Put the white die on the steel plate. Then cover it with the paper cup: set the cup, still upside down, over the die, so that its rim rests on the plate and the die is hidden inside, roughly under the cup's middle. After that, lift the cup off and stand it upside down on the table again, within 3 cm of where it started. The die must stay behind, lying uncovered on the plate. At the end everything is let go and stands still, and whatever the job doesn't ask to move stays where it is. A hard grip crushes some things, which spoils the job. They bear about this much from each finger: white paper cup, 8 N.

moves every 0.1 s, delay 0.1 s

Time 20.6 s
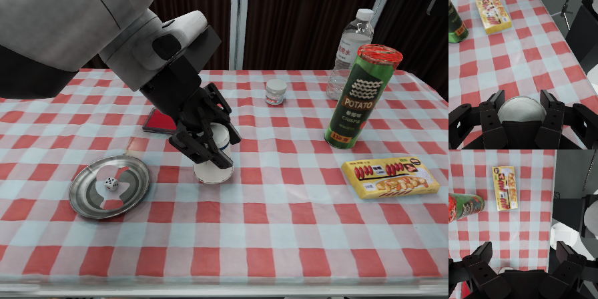C546 R556521309502600495504495400085e556431195 L503572319562576482473499404050e439432262

L498497498
L501498499
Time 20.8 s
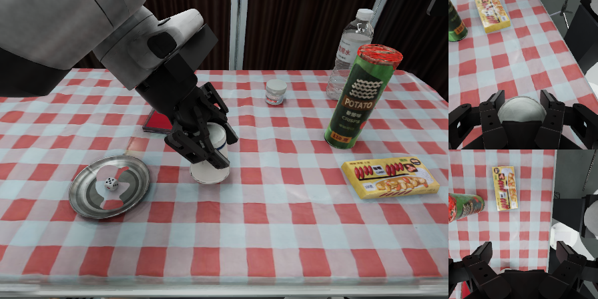C546 R556521309502600495504495400085e556431195 L502571318562577482473499404050e439432261

L502500499
L502501500
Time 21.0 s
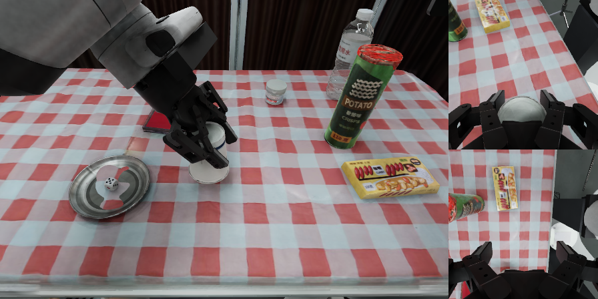C546 R556521309502600495504495400085e556431195 L502570318561577482473499404050e439431260

L501502501
L501502501
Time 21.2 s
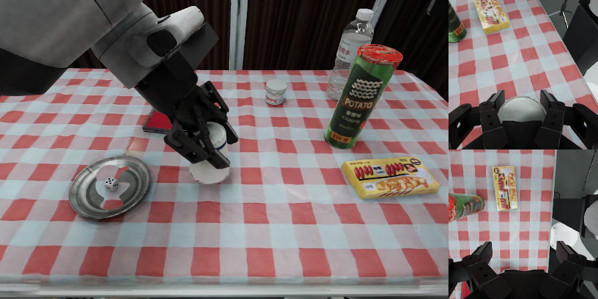C546 R556521309502600495504495400085e556431195 L502570318561577482473499404050e439431260

L500502502
L501502501
L501502501
L501502501
L501502501
L492499500
L483496500
L468495498
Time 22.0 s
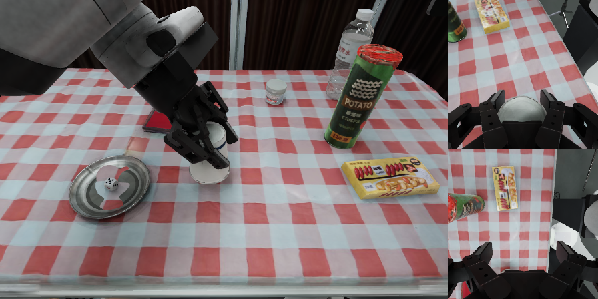C546 R556521309502600495504495400085e556431195 L501571318561577482473499404050e439431260

L457495496
L453494494
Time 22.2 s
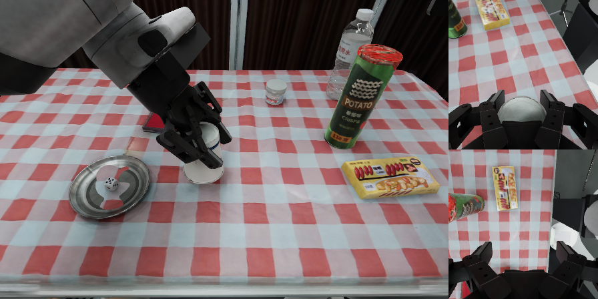C546 R556521309502600495504495400085e556431195 L496571318561577482474498403050e437431259

L451493493
L451493492502502499500
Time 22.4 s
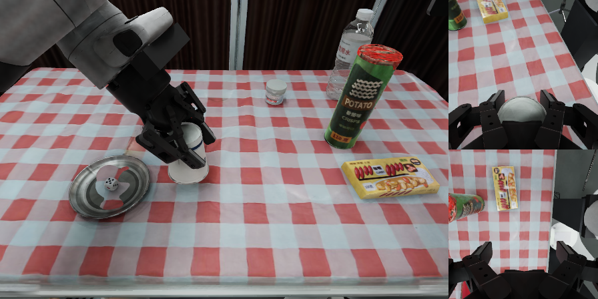C546 R556521309502600495504495400085e556431195 L489571318561577482475498403050e436430258

L451493491502502499500
L450493491502502499500
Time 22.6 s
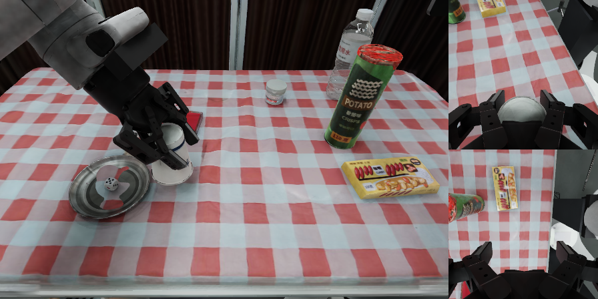C546 R556521309502600495504495400085e556431195 L482571317561577482475498403050e434430257

L450493491502502499500
L452493492502502499500
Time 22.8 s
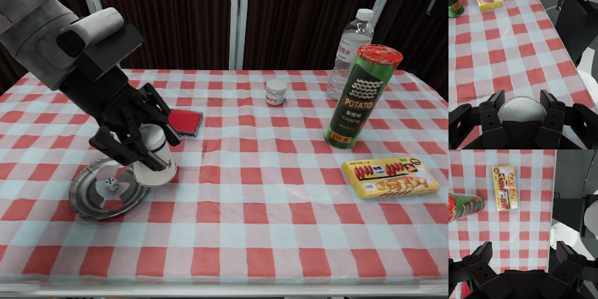C546 R556521309502600495504495400085e556431195 L475571316561577482474498403050e433429255

L456497492502502499500
L461500493502502498500
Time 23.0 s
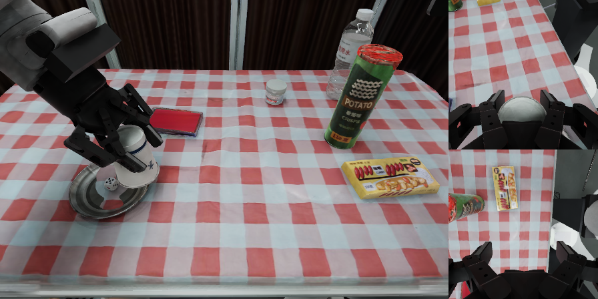C546 R556521309502600495504495400085e556431195 L467571315561577482475498403050e431429254

L467503493502502498500
L479501494502502498500
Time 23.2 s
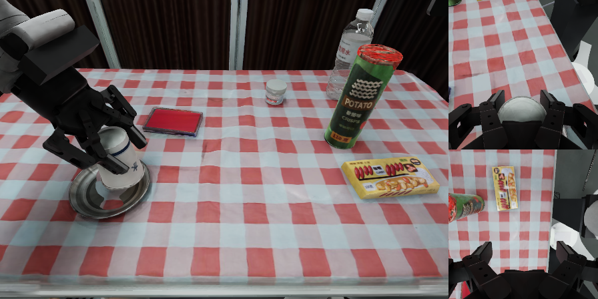C546 R556521309502600495504495400085e556431195 L462572315561577482475498403050e430429254

L487506496
L494509497
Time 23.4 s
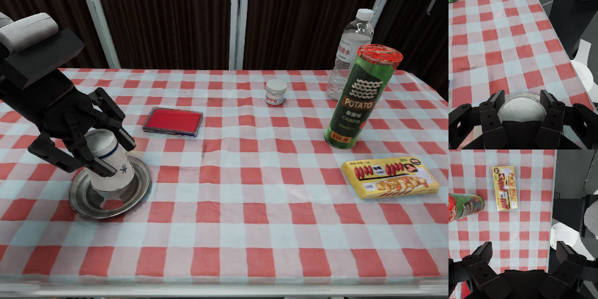C546 R556521309502600495504495400085e556431195 L459572314561577483475499403050e429429254

L496512498
L496514499
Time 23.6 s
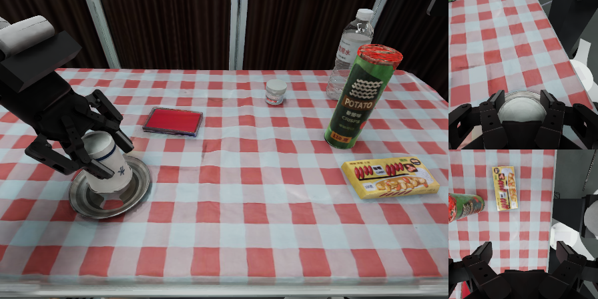C546 R556521309502600495504495400085e556431195 L459573313562577482474498403050e429429255

L495514501
L495514503
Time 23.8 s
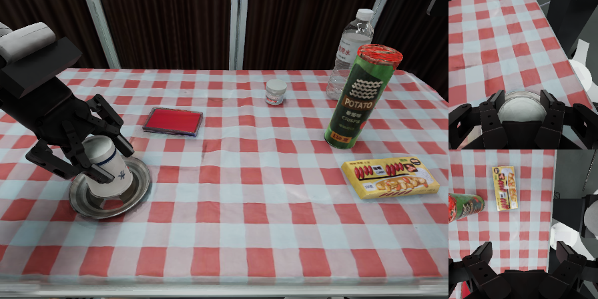C546 R556521309502600495504495400085e556431195 L459575312562576481474498404050e428430256

L496513505
L497513506
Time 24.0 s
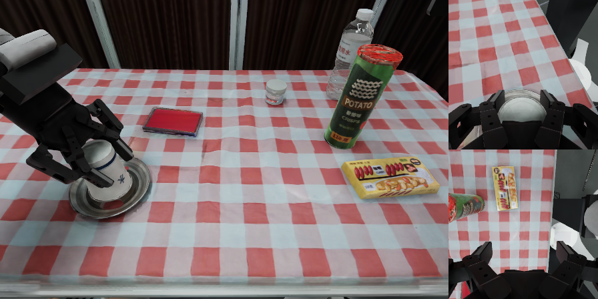C546 R556521309502600495504495400085e556431195 L458576312562576481473498404050e428430258

L497511507
L498508507
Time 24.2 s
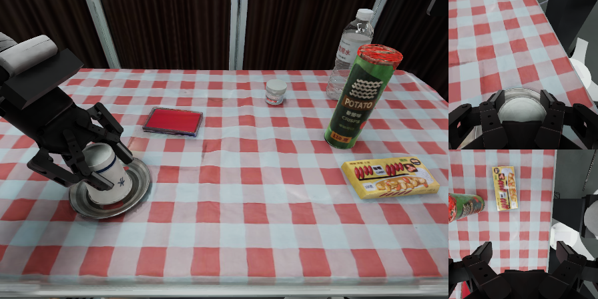C546 R556521309502600495504495400085e556431195 L458578311561576481473497404050e427431259

L498505508
L498503508
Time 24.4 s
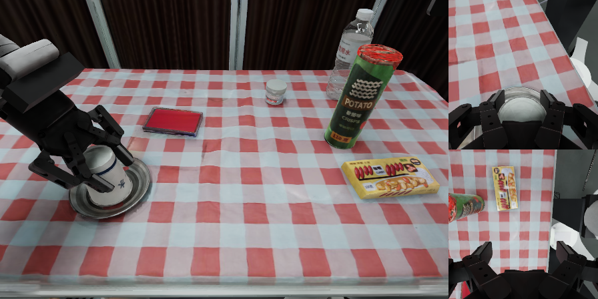C546 R556521309502600495504495400085e556431195 L458579311561576480473497404050e427431260

L498503508
L498502507
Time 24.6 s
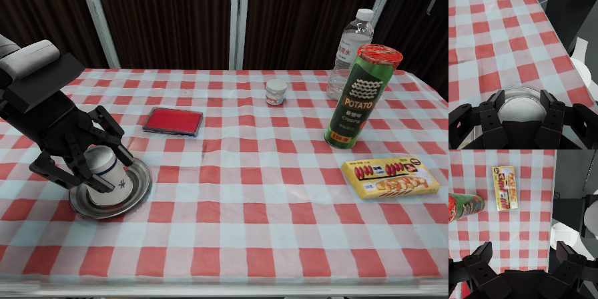C546 R556521309502600495504495400085e556431195 L458579312561576481472498404050e427431260

L499502506
L500502504
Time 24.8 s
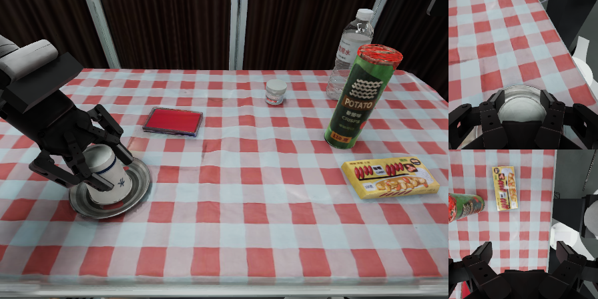C546 R556521309502600495504495400085e556431195 L457579313562576482473499404050e427431260

L502501502
L502501501
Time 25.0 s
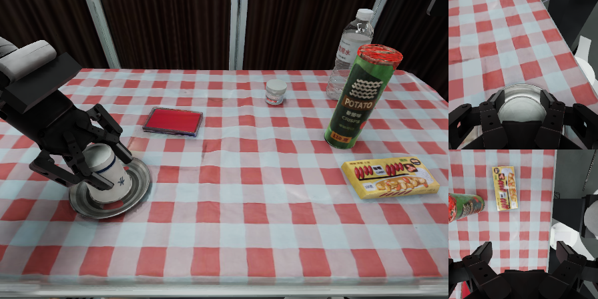C546 R556521309502600495504495400085e556431195 L457579313562576483473500404050e427432261

L502500500
hold
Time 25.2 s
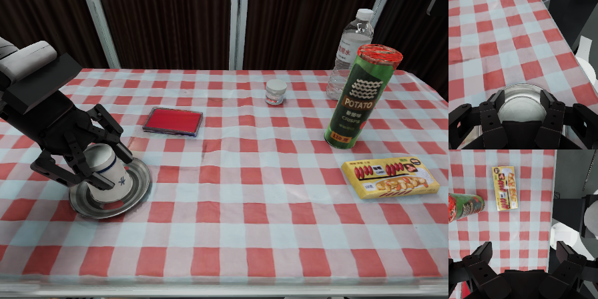C546 R556521309502600495504495400085e556431195 L458579313562576483473500404050e427432261

hold
hold
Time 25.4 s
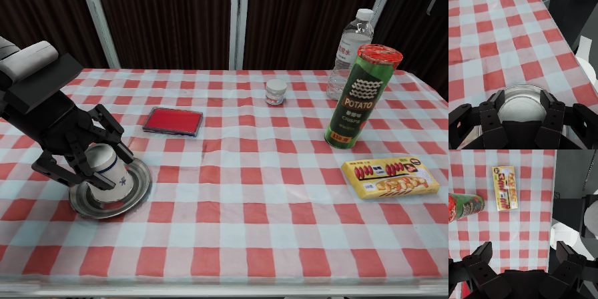C546 R556521309502600495504495400085e556431195 L458579313562576482473500404050e427432261

hold
hold
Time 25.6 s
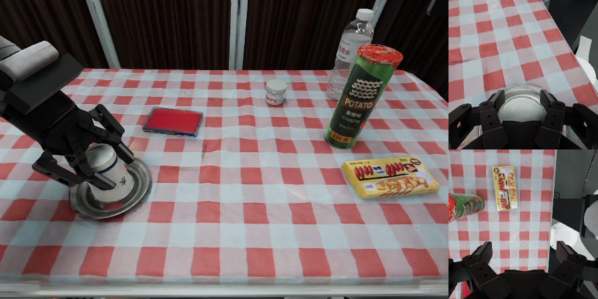C546 R556521309502600495504495400085e556431195 L458579313562576482473500404050e427432261

L500499500500500501513
L500500500500500501513
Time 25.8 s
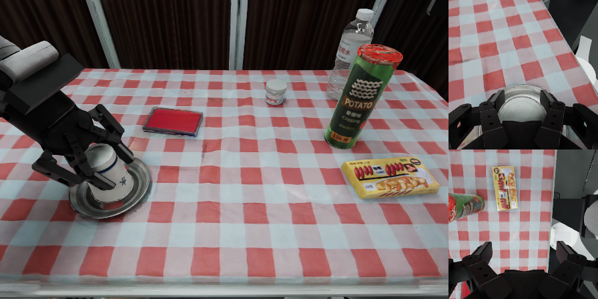C546 R556521309502600495504495400085e556431195 L458579313562576482473500404052e427432261

L500500500500500500511
hold
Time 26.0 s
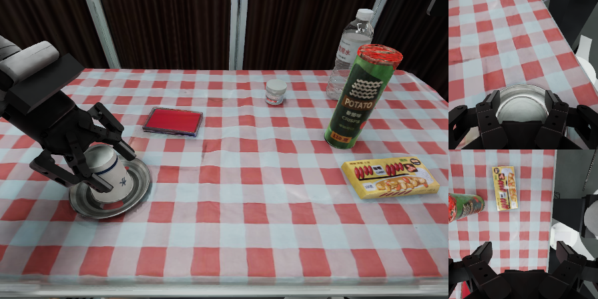C546 R556521309502600495504495400085e556431195 L458579314562577483473500404063e427432261

hold
hold
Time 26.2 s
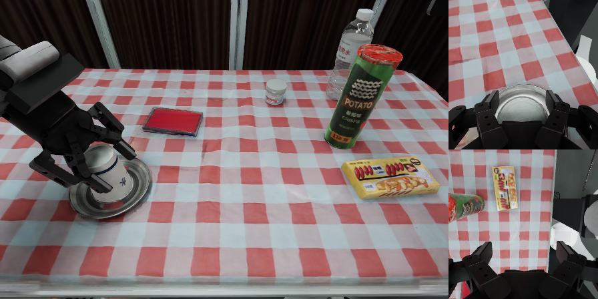C546 R556521309502600495504495400085e556431195 L458579314562577483473500404063e427432261

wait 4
L500500499499500500487
L500500499499500500487
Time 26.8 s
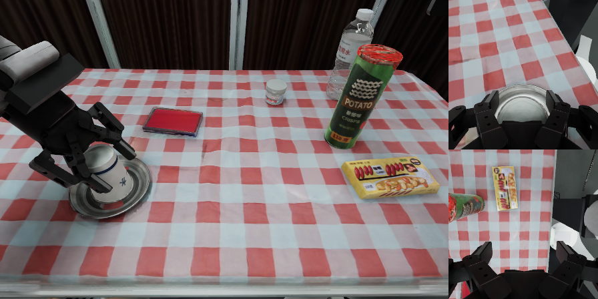C546 R556521309502600495504495400085e556431195 L458579314562577483473500404061e427432261

L500500499499500500489
hold
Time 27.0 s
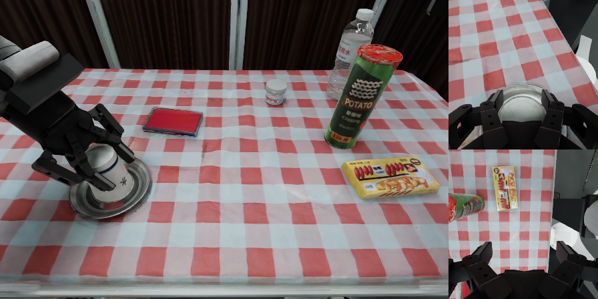C546 R556521309502600495504495400085e556431195 L458579314562577483473500404050e427432261

hold
L500499499
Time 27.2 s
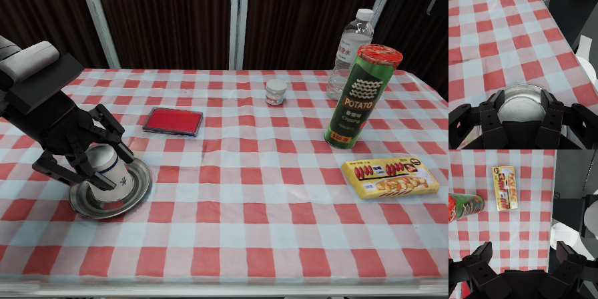C546 R556521309502600495504495400085e556431195 L458579314562577483473500404050e427432261

L502490499
L504482500
L508474500
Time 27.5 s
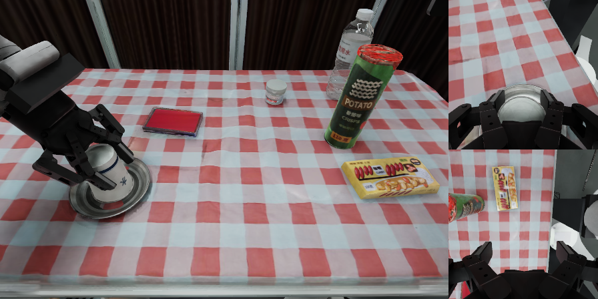C546 R556521309502600495504495400085e556431195 L458579314562576482473499404050e427431260

L511468501
L509474499
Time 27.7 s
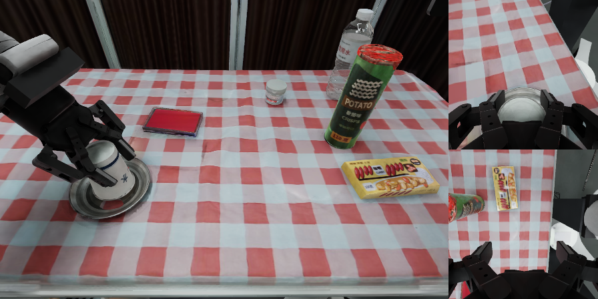C546 R556521309502600495504495400085e556431195 L459576314563575483474499403050e428430258

L507481497
L504489495
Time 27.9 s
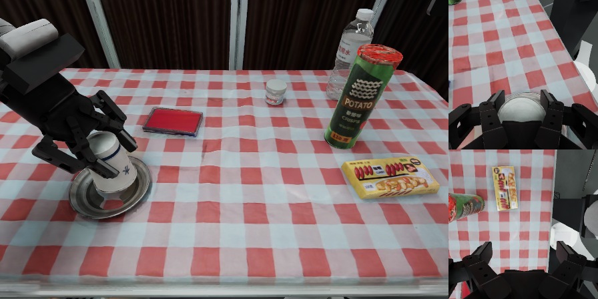C546 R556521309502600495504495400085e556431195 L461572316563576483474500403050e429429256

L501495493
L500497492
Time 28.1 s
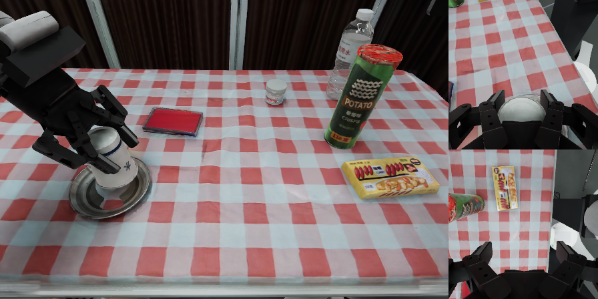C546 R556521309502600495504495400085e556431195 L461572316563576483474500403050e429429255

L500497492
L501497494
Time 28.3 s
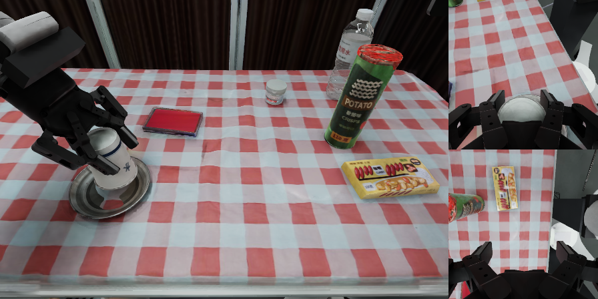C546 R556521309502600495504495400085e556431195 L461572315563576482473500404050e429429255

L501496496
L501497498
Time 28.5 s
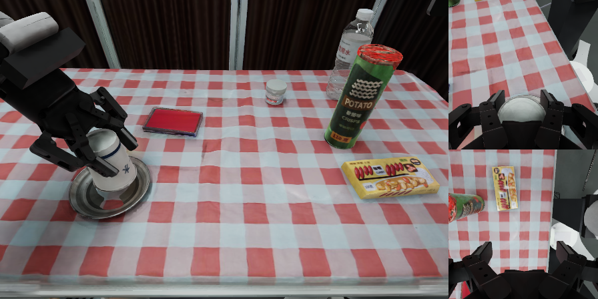C546 R556521309502600495504495400085e556431195 L461571314562576482473499404050e429429254

hold
hold
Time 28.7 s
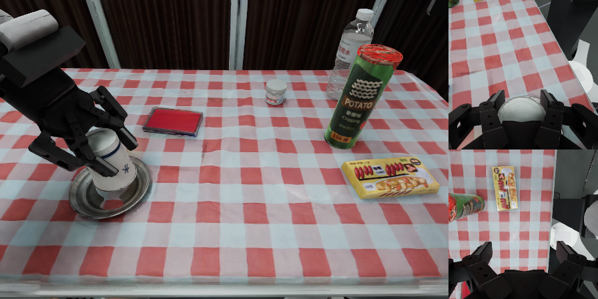C546 R556521309502600495504495400085e556431195 L461571314562576482473499404050e430428253

hold
hold
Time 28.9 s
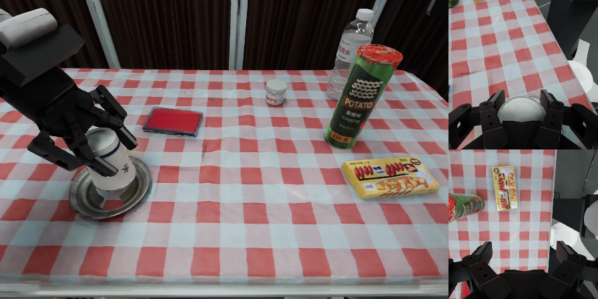C546 R556521309502600495504495400085e556431195 L461571313562577482473500404050e430428253

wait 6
L509500502
L518499503
L533498504
